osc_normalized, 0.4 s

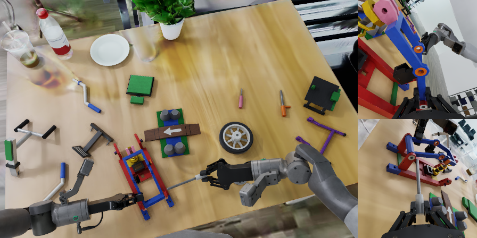R 326 -29 72, -10 94 -34, 67 31 67, 14. L 249 146 79, 33 -94 -11, -37 -24 90, 11. Camera 123 25 878, 43 4 -90, 10 -100 0

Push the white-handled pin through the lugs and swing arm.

[-0.002, 0.001, -0.002, -0.016, -0.097, 0.170, 1.00, 0.000, 0.000, 0.000, 0.000, 0.000, 0.000, 1.00]
